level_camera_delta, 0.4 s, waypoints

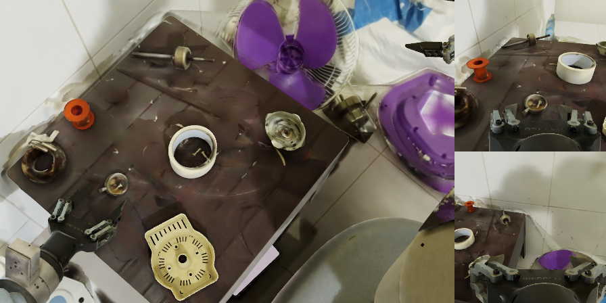R 301 700 497, -71 58 40, 49 -1 87, 103. L -219 920 276, 37 50 79, 91 0 -42, 68. Camera 951, 0 93 37, 100 0 0

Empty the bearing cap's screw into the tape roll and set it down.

L509521523500500500501
